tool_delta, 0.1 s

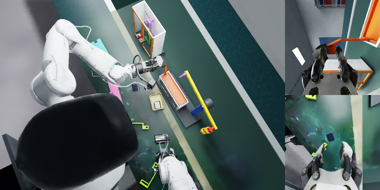R 113 1106 -41, -3 97 25, 99 0 13, 50. L 107 1024 419, 97 -1 26, 1 100 -1, 28. Camera 1213, 0 97 23, 100 0 0

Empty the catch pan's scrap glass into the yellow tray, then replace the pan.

R500500500500500500499 L501509498500500500472
